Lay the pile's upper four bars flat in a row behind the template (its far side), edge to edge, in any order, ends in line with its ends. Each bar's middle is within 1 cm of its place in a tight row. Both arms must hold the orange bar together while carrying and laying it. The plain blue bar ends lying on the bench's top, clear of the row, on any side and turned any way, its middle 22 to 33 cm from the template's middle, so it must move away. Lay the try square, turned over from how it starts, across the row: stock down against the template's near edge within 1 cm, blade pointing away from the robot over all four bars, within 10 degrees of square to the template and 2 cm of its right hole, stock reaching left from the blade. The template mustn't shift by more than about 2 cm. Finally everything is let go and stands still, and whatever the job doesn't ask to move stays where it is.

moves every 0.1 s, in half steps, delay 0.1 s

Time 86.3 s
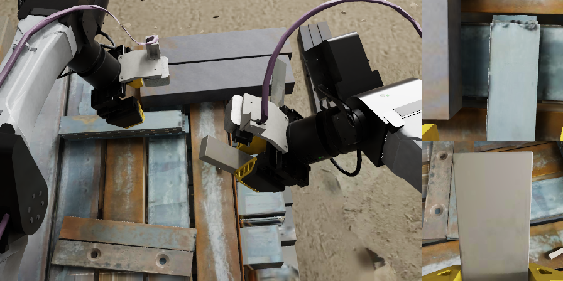C560 R509638322427568506511503599032 L468664366542590508512503401067

L503482498
L503482498
L503482498
L503482498
L503482498
L503482498
L503482498
L503482498
L504482499
L503482500
L503482500
L502486499
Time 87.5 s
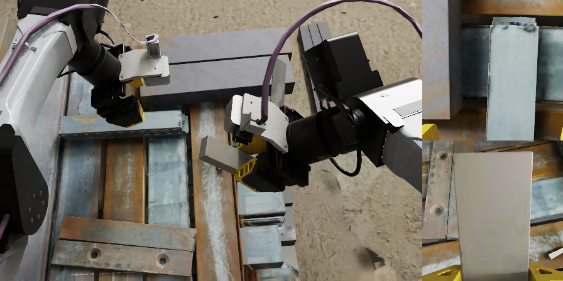C560 R509638322427568506511503599032 L468663366542590508512504401067

L502488499
L502488499
L489496495499500496500
L477504492498504494500
L463522487494506492500
L455528486494508492500
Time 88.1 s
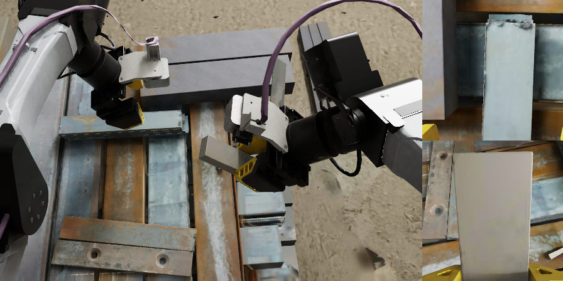C560 R509638322427568506511503599032 L467665365542590506511501401067

L453528490496508491500
L465524493497508492500
L484524495498508494500
L495530494498506497500
